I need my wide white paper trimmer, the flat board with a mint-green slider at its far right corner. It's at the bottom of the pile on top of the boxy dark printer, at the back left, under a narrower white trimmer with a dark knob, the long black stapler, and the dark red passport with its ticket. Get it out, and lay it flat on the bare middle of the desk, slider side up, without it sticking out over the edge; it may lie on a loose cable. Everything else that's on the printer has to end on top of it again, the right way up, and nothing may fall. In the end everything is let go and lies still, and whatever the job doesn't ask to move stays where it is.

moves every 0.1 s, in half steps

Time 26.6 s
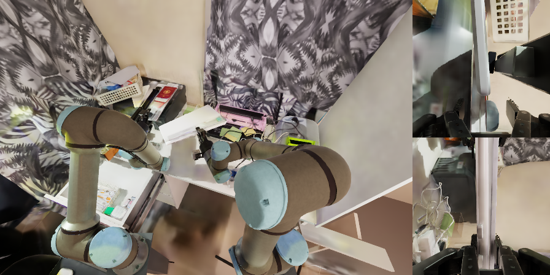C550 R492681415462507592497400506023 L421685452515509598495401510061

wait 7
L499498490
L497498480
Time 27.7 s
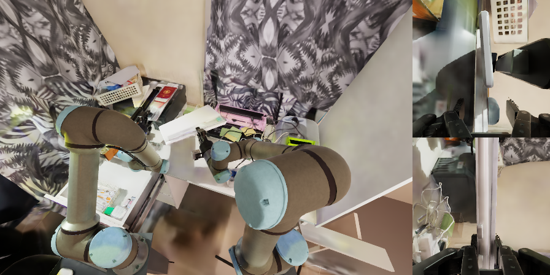C550 R492681415462507592497400506023 L420685447515509598495401510061

L484478407498500500500
L483468399496498502500
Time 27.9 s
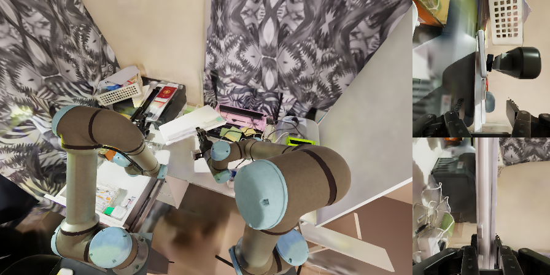C550 R492681415462507592497400506023 L419684438515510598495401511061

L477436400486498504500
L474410411479496507500
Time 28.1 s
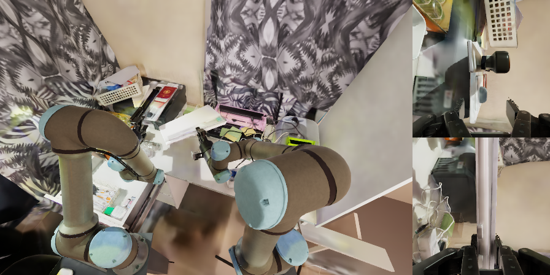C550 R492681415462507592497400506023 L417681431514513598496401513061

R497504492500504500490 L458382425471496508500
R494508485498510498490 L445378434469494508500
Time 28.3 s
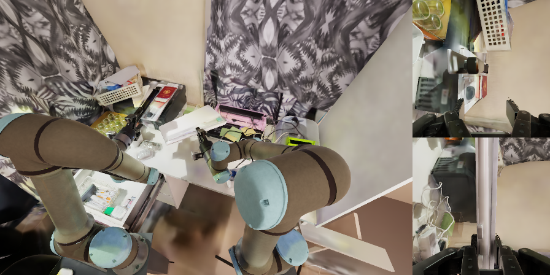C550 R492681414463507593497400507023 L413668423512525596499403525061

R485518464494526499490 L422376454471496508500
R482522450492538497490 L409384467470496506500
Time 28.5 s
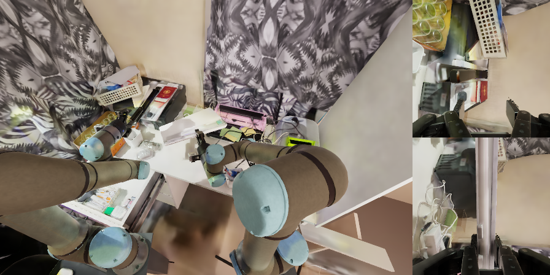C550 R491683411472509595497400509023 L406657419510534593501406535061

R473532427490554497490 L399392485472496506500
R472536419489560495490 L403396486474496505500
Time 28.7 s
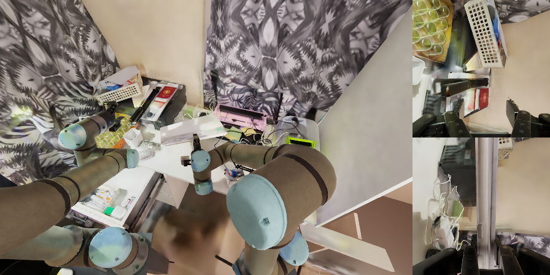C550 R490685407484512598498401512023 L399649417509541591501409541061

R466540410489564495490 L418414490478496505500
R469538411489564495490 L432428488482498504500
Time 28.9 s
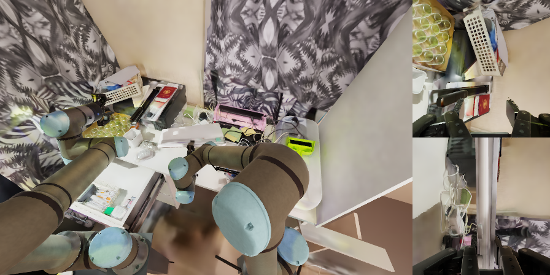C550 R486690396510517598499401517023 L389640416507549587502413549061

R467552417490556497490 L457454493488498504500
R466566426492546499490 L469466494494500503500
